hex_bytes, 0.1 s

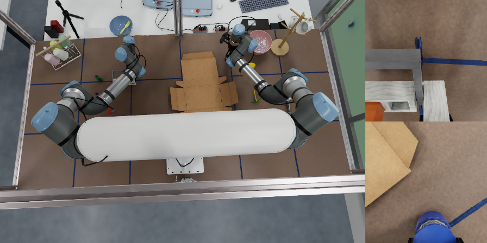R 356 1559 914, 0 100 0, 54 0 84, 56. L -382 1541 691, -6 83 -55, 99 10 5, 31. Camera 1628, -1 97 23, 100 1 0

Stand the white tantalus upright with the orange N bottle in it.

800800800800800800CFF7FD7F782D8027B2825FEE
